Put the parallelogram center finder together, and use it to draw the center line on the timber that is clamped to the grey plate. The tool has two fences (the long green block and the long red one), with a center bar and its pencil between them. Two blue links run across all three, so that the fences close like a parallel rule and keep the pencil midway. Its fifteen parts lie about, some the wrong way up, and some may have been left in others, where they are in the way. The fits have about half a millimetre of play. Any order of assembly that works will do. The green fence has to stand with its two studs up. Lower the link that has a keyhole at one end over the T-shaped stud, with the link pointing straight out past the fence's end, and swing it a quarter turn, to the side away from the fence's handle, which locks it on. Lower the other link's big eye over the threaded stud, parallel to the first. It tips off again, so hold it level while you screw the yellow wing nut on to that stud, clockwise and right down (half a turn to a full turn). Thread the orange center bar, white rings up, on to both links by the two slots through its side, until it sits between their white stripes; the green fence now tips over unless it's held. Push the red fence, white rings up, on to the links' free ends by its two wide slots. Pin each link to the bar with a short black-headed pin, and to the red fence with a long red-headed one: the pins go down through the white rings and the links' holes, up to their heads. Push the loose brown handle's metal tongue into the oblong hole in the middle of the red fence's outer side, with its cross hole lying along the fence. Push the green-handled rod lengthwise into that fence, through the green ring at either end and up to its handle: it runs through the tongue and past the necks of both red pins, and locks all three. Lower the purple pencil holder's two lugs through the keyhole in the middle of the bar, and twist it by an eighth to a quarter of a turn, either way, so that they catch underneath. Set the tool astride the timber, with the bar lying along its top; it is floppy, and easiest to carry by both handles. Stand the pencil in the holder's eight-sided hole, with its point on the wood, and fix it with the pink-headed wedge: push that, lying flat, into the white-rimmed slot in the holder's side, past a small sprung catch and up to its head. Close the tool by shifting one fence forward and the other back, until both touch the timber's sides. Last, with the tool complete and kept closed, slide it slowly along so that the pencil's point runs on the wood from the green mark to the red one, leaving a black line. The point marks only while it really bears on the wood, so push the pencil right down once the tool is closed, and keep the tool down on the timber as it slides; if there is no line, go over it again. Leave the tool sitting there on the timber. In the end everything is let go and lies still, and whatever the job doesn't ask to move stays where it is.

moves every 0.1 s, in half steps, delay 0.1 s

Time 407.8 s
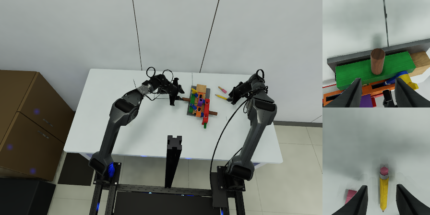C560 R605751404469594518453501412034 L532735396564576508518475595039

R486528501
R488522499498500502495
R490518496498500502495
R490516496
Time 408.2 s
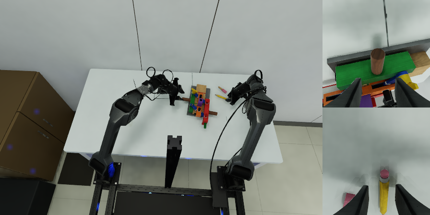C560 R605752404470594517453501412031 L532735396564576508518475595039

R490516498
R490516498
R492512498
R494508498498500502494
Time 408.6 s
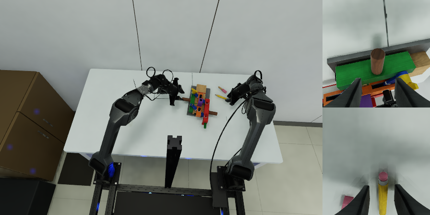C560 R604754404469594517452500412030 L532735396564576508518475595039

R496504500500500500494
hold
hold
hold
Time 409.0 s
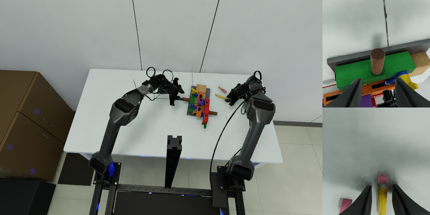C560 R604755404469594517452500412024 L532735396564576508518475595039

hold
R500500498500500500476
R500500498500500500476
R502500500500500500490
R502500500500500500491
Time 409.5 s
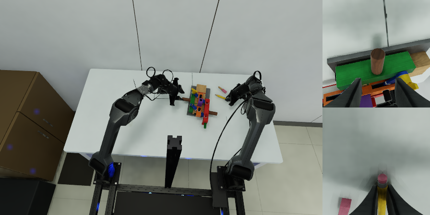C560 R604755404469594517452500412010 L532735396564576508518475595039

R502500500500500500491
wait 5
R502474500
R504448498
R498434500514492495491
R492428500528486493491
R486434499537480488491
R480444499541478484491
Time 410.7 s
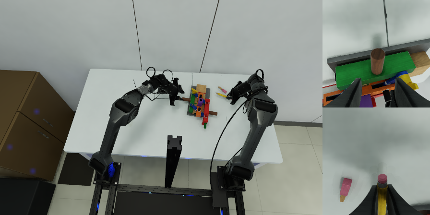C560 R603746403470593522457507410011 L532735396564576508518475595039

R476446499541478482491
R474446499539478480491
R472446499539478478491
R472446499537478478491
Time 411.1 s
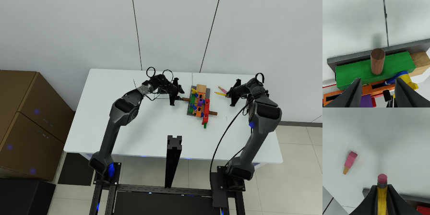C560 R599739401474589538470530409011 L532735396564576508518475595039

R470448497537478476491
R470448497537478474491
R470450495535478472491
R470450495535480470491
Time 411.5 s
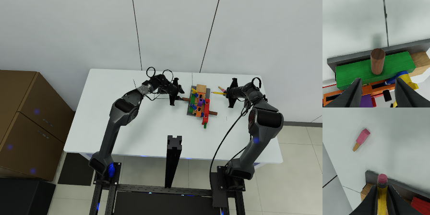C560 R593732400479583551487549414011 L532735396564576508518475595039

R470450495533480470491
R470450495533480470491
R472450495533480468491
R470450495532480466491
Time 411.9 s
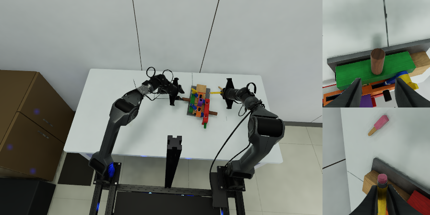C560 R587725398485577562506564423011 L532735396564576508518475595039

R470450493530480466491
R470450493530482466491
R470450493530482466491
R470450493530482464491
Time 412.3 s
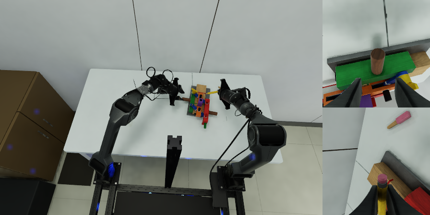C560 R581719396490569572527572436011 L532735396564576508518475595039

R470452493530482464491
R470452491530482464491
R470452491530482462491
R468452492528482461491
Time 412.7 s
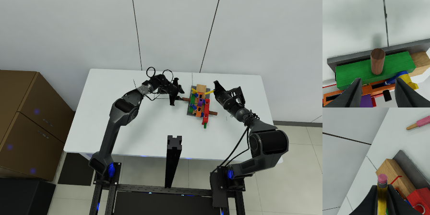C560 R574714394493559581546574450010 L532735396564576508518475595039

R468452492526484461491
R470454491526486461491
R471456489524490459491
R471458489522490457491
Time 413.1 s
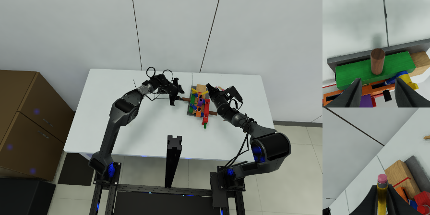C560 R568708392495549587566567466011 L532735396564576508518475595039

R473460489520492455491
R475464489516494455491
R478468491514496453491
R480472491512498453491
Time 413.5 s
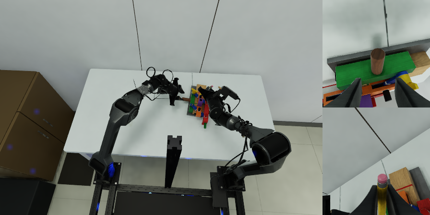C560 R562704389501542591582551476011 L532735396564576508518475595039

R480476493508500454491
R480480497506502454491
R484488499502504454491
R488494499500506454491
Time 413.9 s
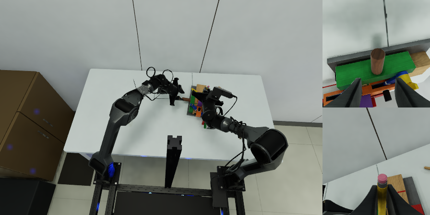C560 R558702387510538592593529478011 L532735396564576508518475595039

R492502500496508456491
R496504502494508462491
R500504504497508472491
R502504504499506484491
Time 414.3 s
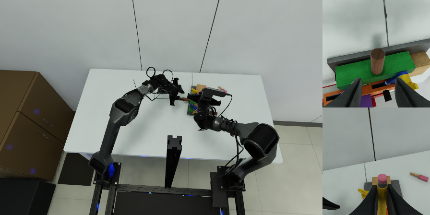C560 R556704386521538590597505475011 L532735396564576508518475595039

R502504506502504494491
R500506508
R500504506
R500500506
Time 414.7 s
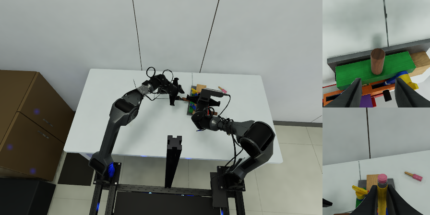C560 R557707386524538589596500474011 L532735396564576508518475595039

R500494506
R502494506
R502494504
R502494504
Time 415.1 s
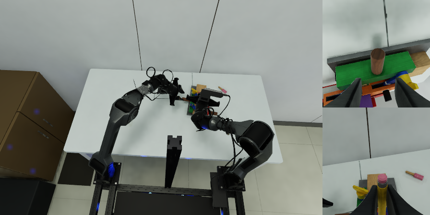C560 R557707387524538589596501473011 L532735396564576508518475595039

R500494504
hold
hold
hold
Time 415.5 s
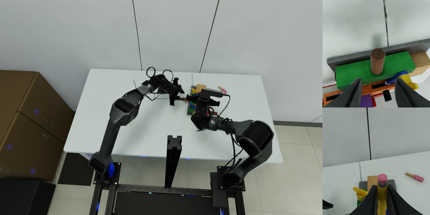C560 R556706387524537590596501474011 L532735396564576508518475595039

hold
R502502502500500500509
R504506502
R504512502
R504516502
R504516500
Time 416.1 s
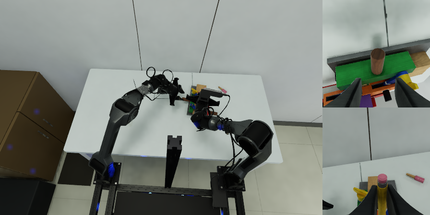C560 R556707387524536590597501474011 L532735396564576508518475595039

R504518500
R504518500
R506516500
R506516498
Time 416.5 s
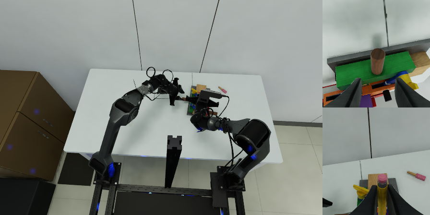C560 R556710387524537590597501474011 L532735396564576508518475595039

R506518498
R504516498
R504518498
R504518498
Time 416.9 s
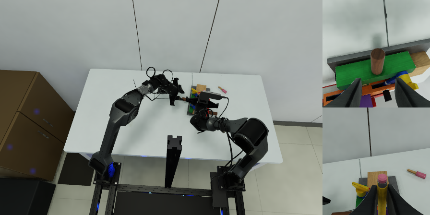C560 R556712387524537590597501474011 L532735396564576508518475595039

R504516498
R504516500
R504518500
R504516500
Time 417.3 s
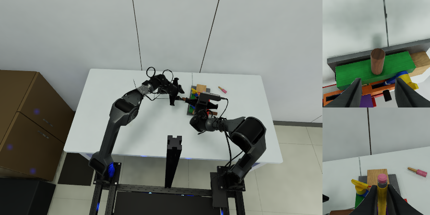C560 R556714387524537590597501474011 L532735396564576508518475595039

R506516498
R506516498
R506516500
R506516500
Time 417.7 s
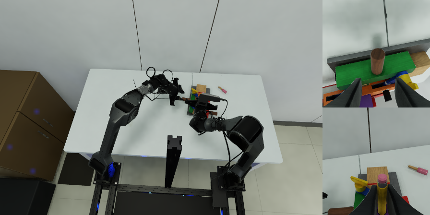C560 R556717387524537590597501474011 L532735396564576508518475595039

R506518500
R506516498
R506516498
R506516500
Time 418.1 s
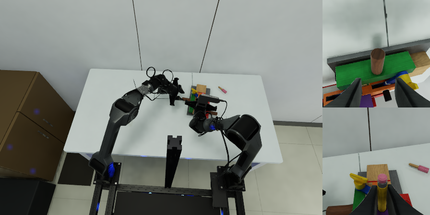C560 R556719387524537590597501474011 L532735396564576508518475595039

R506516500
R506516500
R506518498
R506516498
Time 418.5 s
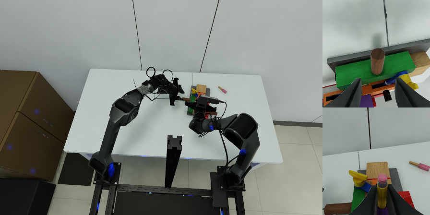C560 R556722387524537590597501474011 L532735396564576508518475595039

R504514498498500500500
R502514496
R502512496
R504508496
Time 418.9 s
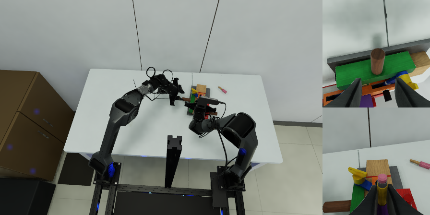C560 R556724387524537590597501474011 L532735396564576508518475595039

R504508496
R504508496
R502508496
R502508496
R502506496
R504506496
R504506498
R502506498
R502506498
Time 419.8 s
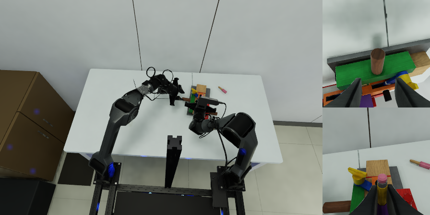C560 R556724387524536590597501474011 L532735396564576508518475595039

R502506498
R502506498
R502504498
R500504498
R502504498
R500504498
R500504498
R500504498
R500504498
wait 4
R500500500
hold
hold
hold
R498500500500500502514
R498500500500500502514
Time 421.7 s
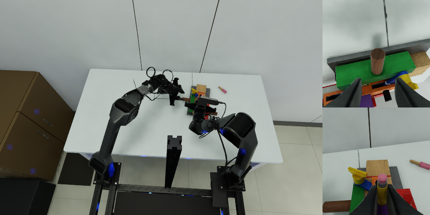C560 R556724387524537590597500474014 L532735396564576508518475595039

R491484488504500502508
R483460479512498501500
R482452465508492504500
R484444459506488508500
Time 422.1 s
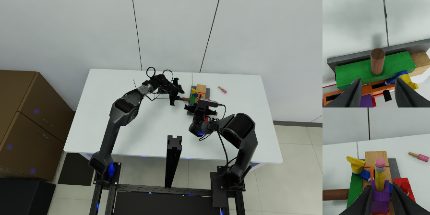C560 R556726383523540589597499475024 L532735396564576508518475595039

R494436464505478514511
R499434470501470518511
R519430487497464516506
R538426504497462512500
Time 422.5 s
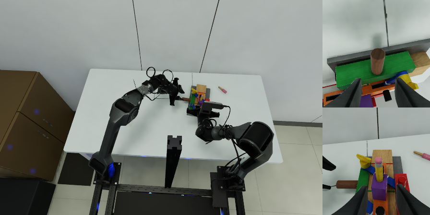C560 R556719376509544589599506487034 L532735396564576508518475595039

R553442523492468500500
R560460535490474490500
R556472537489480485500
R556476547489482483500
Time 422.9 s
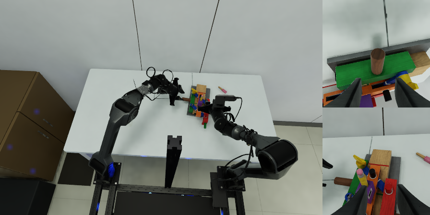C560 R566715378495553585600507502035 L532735396564576508518475595039

R559480555487484481500
R550484550489488485500
R551496552485488487500
R555504555483486487500
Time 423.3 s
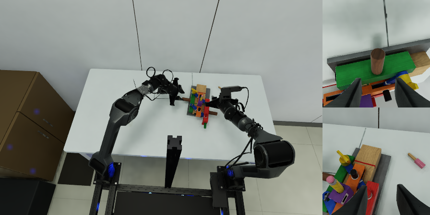C560 R575716384493563577599499510035 L532735396564576508518475595039

R553502554487486489500
R553506556490482490500
R555510559488482493500
R553510558488482493500
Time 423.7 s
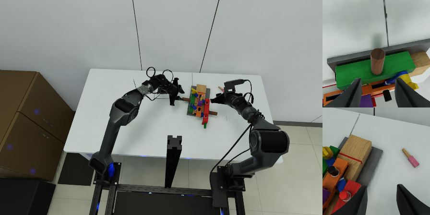C560 R583721391490573568598496520035 L532735396564576508518475595039

R555516557488480493500
R557522557488476493500
R555520553490478492500
R553522554490476492500
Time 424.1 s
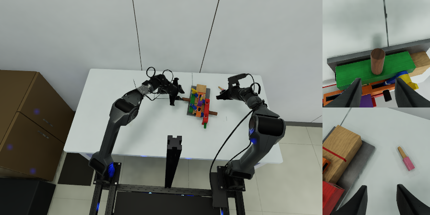C560 R591727399483580558595498531035 L532735396564576508518475595039

R555524555490472492500
R551520552494474494500
R546520546496474494500
R540516542498476496500
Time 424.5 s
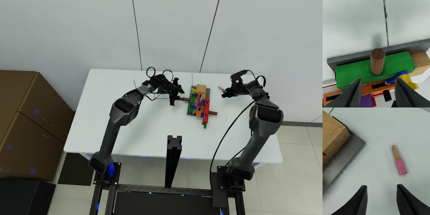C560 R598735406476585547589500545035 L532735396564576508518475595039

R536510538500478494500
R532506533500482494500
R525498525502488494500
R523494523504488496500
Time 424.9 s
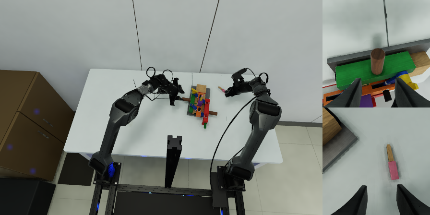C560 R602740410470586541583502555035 L532735396564576508518475595039

R521494523504488496500
R521492523504488494500
R521494521504488494500
R521494521504488494500
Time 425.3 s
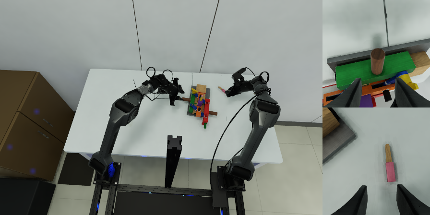C560 R603743412467587538579503561035 L532735396564576508518475595039

R521492521504486494500
R521490517504490496500
R517486515506496496500
R515482513506500496500
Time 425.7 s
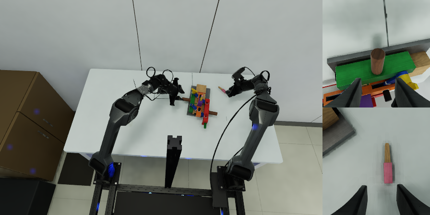C560 R605745413465587534574504567035 L532735396564576508518475595039

R515480513506500494500
R515480513506502494500
R515480513506502496500
R511484512506502496500
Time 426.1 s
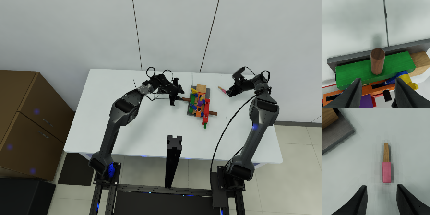C560 R605744414465587534574503567035 L532735396564576508518475595039

R508486508
R506492506
R504492504
R502494504
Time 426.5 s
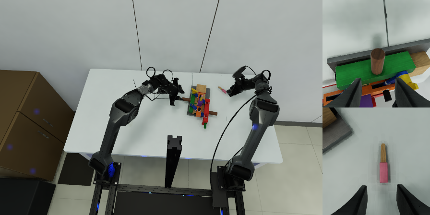C560 R606744414466587535574502568035 L532735396564576508518475595039

R502494502
R502496502
hold
hold
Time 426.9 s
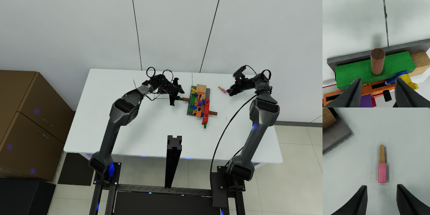C560 R606743415466587536574501567035 L532735396564576508518475595039

hold
R490520508
R483534515
R483534515
R479538515
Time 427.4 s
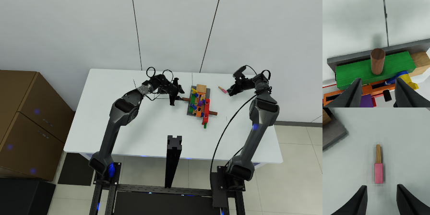C560 R607744416468587537575499567035 L532735396564576508518475595039

R477536515
R479530513
R481528511
R483524511
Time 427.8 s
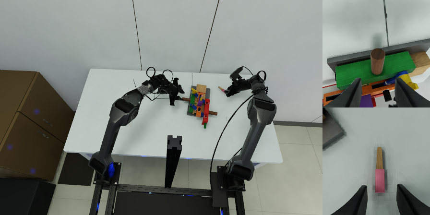C560 R604749418468587536574499567035 L532735396564576508518475595039

R485522511
R484522509
R482524509
R482522507
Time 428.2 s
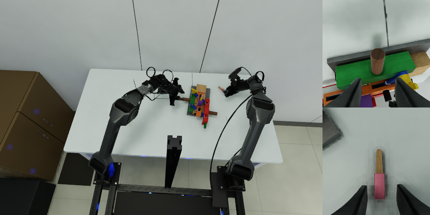C560 R604751419468587537574499567035 L532735396564576508518475595039

R482520507
R484516505
R486512505
R488508503
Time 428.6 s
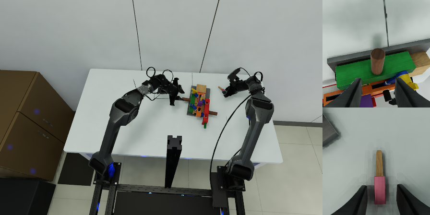C560 R603753420468587537574499567035 L532735396564576508518475595039

R488508503
R488508503
R488508501498502504490
R490508500498502504490
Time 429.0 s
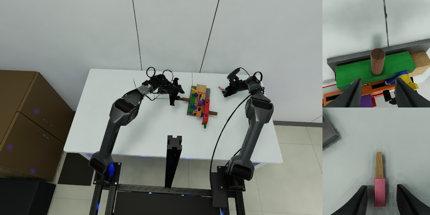C560 R603754420468587537574500567033 L532735396564576508518475595039

R494504500498500502495
R496504498
hold
hold
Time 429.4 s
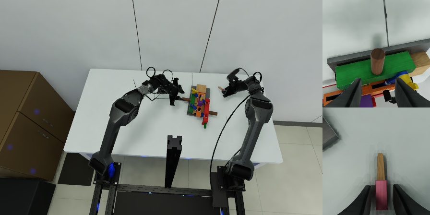C560 R602754420467587536575501566026 L532735396564576508518475595039

R500500498500500500474
R500500498500500500474
R500500498500500500488
R500500498500500500489
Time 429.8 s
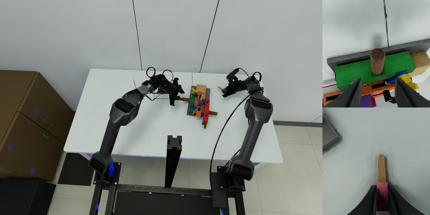C560 R601754420467587536574501567013 L532735396564576508518475595039

R500500498500500500489
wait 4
L500500498512508507500
L500502498523516513500
L500502498533524518500
L500498500539528522500
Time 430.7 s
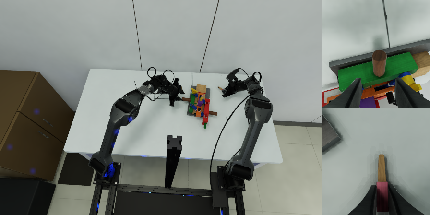C560 R601754420467587536575501567013 L532736396562578508523471593039

L500496504539528522500
L498496504539528522500
L498496506539530522500
L498494506541530522500
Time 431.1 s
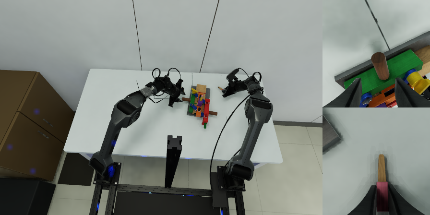C560 R601754420467587536575501567013 L532737395554583514541460582039

L498494506539530522500
L500496506539530522500
L500496506539532522500
L500496504537532524500
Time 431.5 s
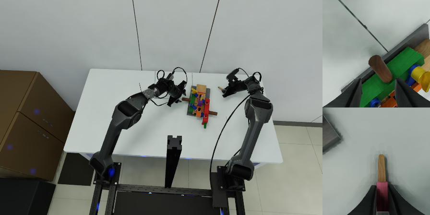C560 R601754420467587536575501567013 L532737395547586521559452565039

L500494504537532524500
L500494504537534524500
L500494504537534522500
L502494504535534522500
